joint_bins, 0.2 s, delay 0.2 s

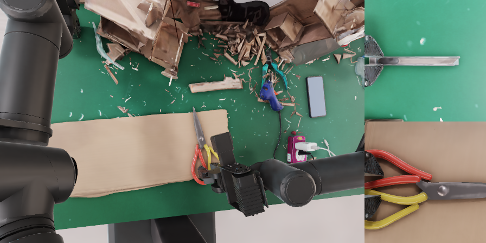R joints -47 -40 106 -126 -121 6 -78, 139 -67 16, 0 0 -100, 24 -97 0, 28. L joints -49 23 -36 -41 134 -2 76, 545 328 14, 1 -4 -100, 100 -1 1, 12. Camera 282 200 695, 1 -26 -97, -1 -97 26

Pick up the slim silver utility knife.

125 123 125 115 123 127 119 0 135 137 132 103 129 120 142 0
